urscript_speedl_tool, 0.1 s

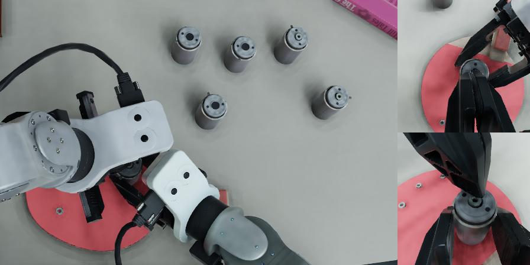R 31 693 137, -73 40 56, 61 1 79, 31. L 30 653 138, 48 86 17, 31 2 -95, 0. Camera 733, 16 96 25, 99 -16 0

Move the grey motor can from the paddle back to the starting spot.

speedl(in_tool([0.000, 0.000, 0.000, 0.00, 0.00, 0.00]), a=5) # right
rq_move(166) # right
speedl(in_tool([-0.009, 0.002, -0.037, -0.02, 0.03, 0.00]), a=5) # left
rq_move(255) # left
